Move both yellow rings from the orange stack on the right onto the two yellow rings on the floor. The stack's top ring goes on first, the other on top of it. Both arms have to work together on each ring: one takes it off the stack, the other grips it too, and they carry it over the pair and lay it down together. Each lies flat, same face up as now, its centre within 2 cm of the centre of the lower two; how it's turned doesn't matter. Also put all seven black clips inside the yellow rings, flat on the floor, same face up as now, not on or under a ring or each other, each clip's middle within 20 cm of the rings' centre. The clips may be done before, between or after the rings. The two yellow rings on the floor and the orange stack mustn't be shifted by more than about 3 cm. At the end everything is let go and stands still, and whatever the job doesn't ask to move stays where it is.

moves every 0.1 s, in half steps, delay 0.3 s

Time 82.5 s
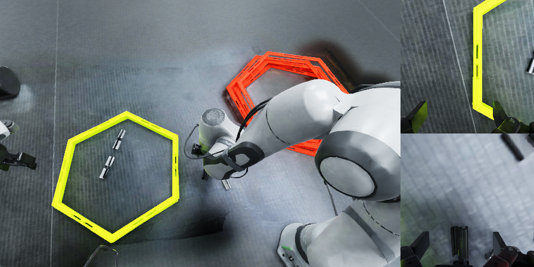C563 R510729338500600499598500479088e568575291 L346683312499600502600501505089e420572226

R507496498 L518494470
R507496498 L516494469
R507496498 L516494469
R508496496 L516494469
R508496496 L516494469
R508494496 L516494469
R507494498 L515494473
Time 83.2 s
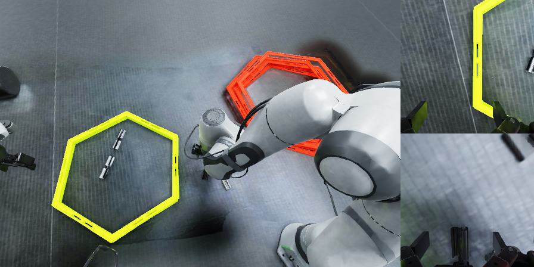C563 R510729338500600500598500479088e568575291 L346683311499600502600501505089e421571226

R507492498 L510494482
R505492497 L507496492
R505492497 L503498497
R505492497
R505492497
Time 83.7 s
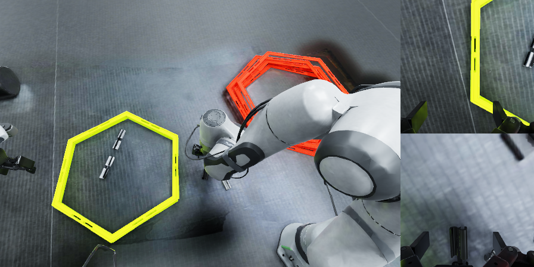C563 R510729338500600500598500479088e568575291 L348682308500600500600500505089e422570224

R505492497
R504492499
R504492499
R504492499
R504494499
R504494499
R504494499
R504494501
R504494501
R497494501502500501460
R493494502500500500460
R493494502500500500460
R493496502500500500460
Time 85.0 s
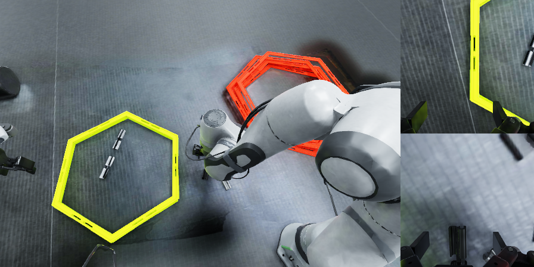C563 R510729337500600500598500480085e568574290 L348682307500600500600500505089e423570224

R495496503500500500460
R495496503500500500460
R495498503500500500460
R495498503500500500466
R495476503500500500476
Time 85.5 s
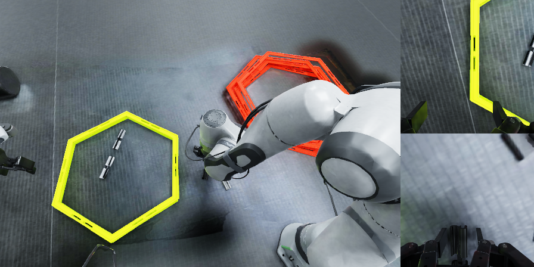C563 R510729337500600500598500480034e568574290 L348682307500600500600500505089e423570224

R495454503500500500476
R469424490500500500476
R449402476
R426416462
R411438455
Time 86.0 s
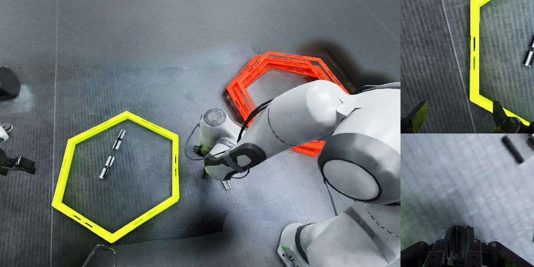C563 R509726339499600502598501480024e569573288 L348682307500600500600500505089e423570224

R407466454494504498490
R404488453492508498490
R402500457492508498490
R399508460492508498490
R397512461493508496490
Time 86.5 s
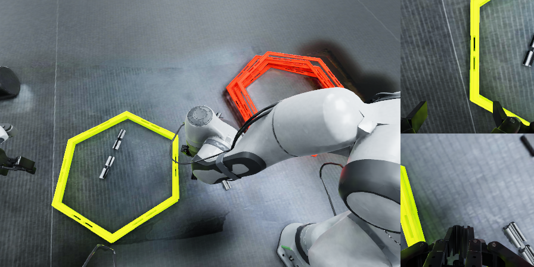C563 R495714332498600504599502483024e569570281 L348682307500600500600500505089e423570224

R396514465493508496490
R397514468493506496490
R397514468495506496490
R397514468495506494490
R397514468495506494490
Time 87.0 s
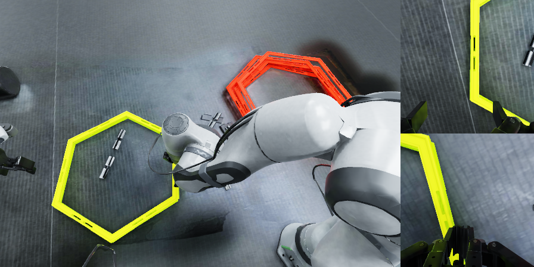C563 R478713324497600502598503482024e562573281 L348682307500600500600500505089e423570224

R395518467495506494490
R394520469495506494490
R396524470495506494490
R409540476495508494490
R424554482495508494490
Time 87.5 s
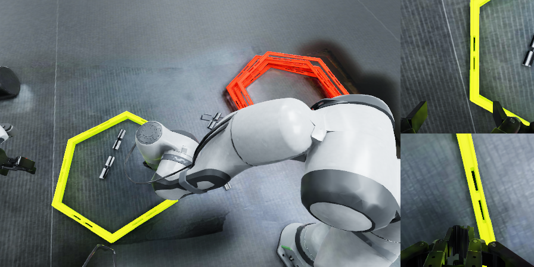C563 R461713317497600502598503483024e554578283 L348682307500600500600500505089e423570224

R440560490497508495490
R453558496498506493490
R465554499497506495490
R474546502497506495490
R482540505499506496490
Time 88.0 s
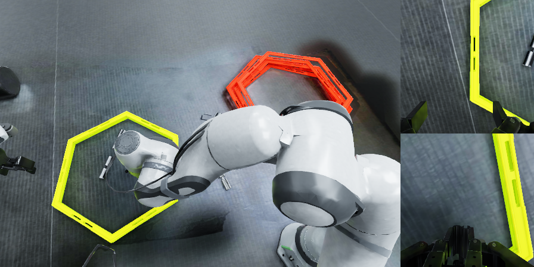C563 R449719312498600501598502482024e546585285 L348682308500600500600500505089e423570224

R484536505499506497490
R484530503499506497490
R484530503499508497490
R484530503501506498490
R484530503500506500490
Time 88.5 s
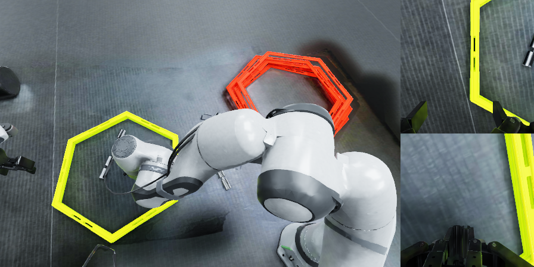C563 R448724312499600500598501482024e542589287 L348682308500600500600500505089e423570224

R484526503500506500490
R484522503500506500490
R486518504500506500490
R484514503500506500490
R485514502500506500490
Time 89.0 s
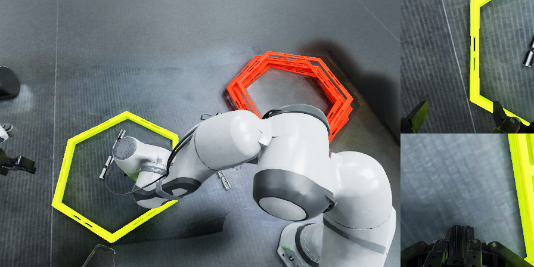C563 R448727312500600500598500482024e541590288 L348682308500600500600500505089e423570224

R487514502500506500490
R487514502500506500490
R487514502498508499490
R487514502498508499490
R487514502498506499490
R487514502498506499490
R487514502498506499490
R487514502498506499490
R487514502498506499490
R487514502498506499490
R489514501499506497490
R492512500
R496506499
hold
